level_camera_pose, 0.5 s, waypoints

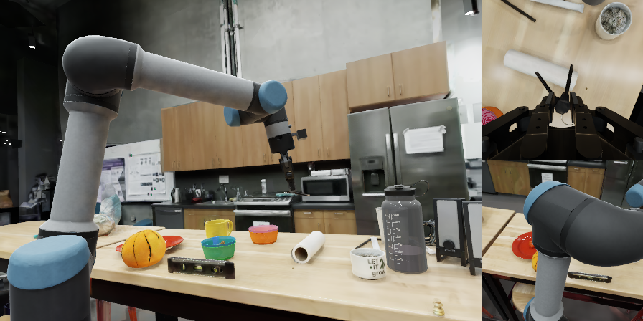R 153 46 860, 16 99 0, -17 3 -99, 20. Camera 274, 0 -5 100, 100 8 0
R538511465516599500483503401020

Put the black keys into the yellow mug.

R501522502472594519455505411000
